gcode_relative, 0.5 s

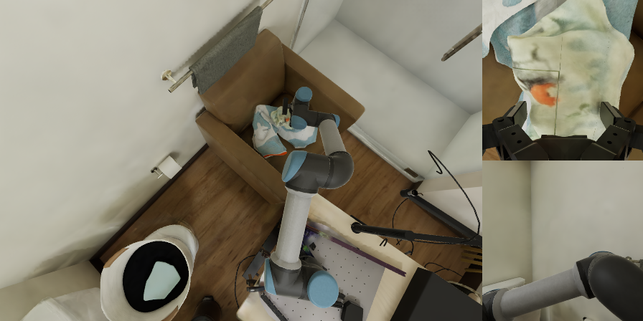R 454 -682 -159, 0 0 -100, 47 -88 0, 85. Camera 389 -60 1102, 13 -18 -98, -82 -57 0

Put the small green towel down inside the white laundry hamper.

G91 G1 X-0.2 Y0.2 Z-0.1 A0.2 B0.1 C0.0 S33.5
